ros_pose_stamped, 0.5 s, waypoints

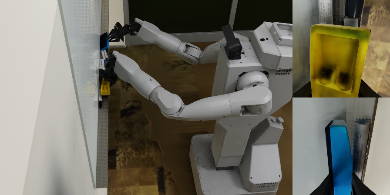R 730 -620 42, 86 -1 -51, -51 0 -86, 26. L 753 -185 38, 30 -1 -95, -95 0 -30, 53. Base. Camera 644 1421 1568, -6 -70 -72, -100 8 0
right_pose: {position: {x: 0.7304, y: -0.6196, z: 0.0425}, orientation: {x: -0.614, y: 0.615, z: -0.354, w: 0.345}}
right_gripper: {position: 0.0262}
left_pose: {position: {x: 0.7533, y: -0.1850, z: 0.0379}, orientation: {x: -0.697, y: 0.701, z: -0.111, w: 0.105}}
left_gripper: {position: 0.0527}
base: {forward: 0.0000, left: 0.0000, turn_left: 0.000}

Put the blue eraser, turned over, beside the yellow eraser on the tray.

right_pose: {position: {x: 0.7048, y: -0.5865, z: 0.0805}, orientation: {x: -0.639, y: 0.566, z: -0.387, w: 0.349}}
right_gripper: {position: 0.0161}
left_pose: {position: {x: 0.7484, y: -0.1411, z: 0.0851}, orientation: {x: -0.691, y: 0.701, z: -0.132, w: 0.118}}
left_gripper: {position: 0.0421}
base: {forward: 0.0000, left: 0.0000, turn_left: -0.001}
